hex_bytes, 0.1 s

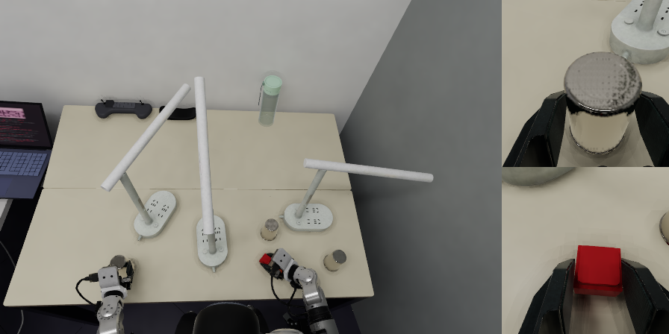R 130 1006 262, -71 53 47, 55 1 83, 33. L -317 955 225, -15 43 89, 99 0 17, 49. Camera 1023, 7 85 52, 100 -8 0

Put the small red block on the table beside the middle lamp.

8047F87FF800800800C028008008008008008008D8
